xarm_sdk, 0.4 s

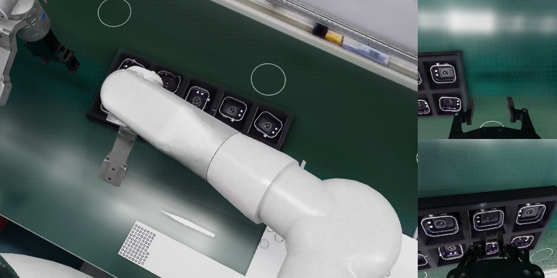R 394 144 67, 20 18 -96, -14 98 15, 16. L 388 328 128, 0 0 -100, -9 100 0, 49. Camera 171 -111 953, 25 13 -96, 46 -89 0
right.set_servo_cartesian([394.0, 143.6, 66.6, 171.0, 12.9, -174.1])
right.set_gripper_position(192)
left.set_servo_cartesian([388.3, 327.8, 127.5, -179.9, 0.2, -175.0])
left.set_gripper_position(588)

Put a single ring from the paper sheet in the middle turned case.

right.set_servo_cartesian([392.8, 148.1, 66.2, 170.8, 13.0, -174.1])
right.set_gripper_position(141)
left.set_servo_cartesian([388.3, 327.6, 127.4, -179.8, 0.3, -175.0])
left.set_gripper_position(595)
